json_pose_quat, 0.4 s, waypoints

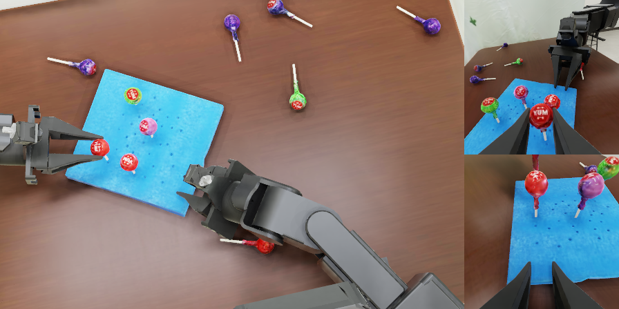R 317 63 30, 49 67 -56, 81 -58 1, 23. L 387 178 102, -20 -95 -23, -97 22 -8, 24. Camera 107 43 1055, 23 -5 -97, -22 -98 0
{"right": {"position": [0.317, 0.063, 0.030], "rotation": [0.211, -0.785, -0.405, -0.418], "gripper": 0.023}, "left": {"position": [0.387, 0.178, 0.102], "rotation": [0.464, 0.469, -0.628, 0.412], "gripper": 0.024}}

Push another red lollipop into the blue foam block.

{"right": {"position": [0.317, 0.062, 0.030], "gripper": 0.024}, "left": {"position": [0.387, 0.179, 0.092], "rotation": [0.463, 0.469, -0.628, 0.414], "gripper": 0.000}}
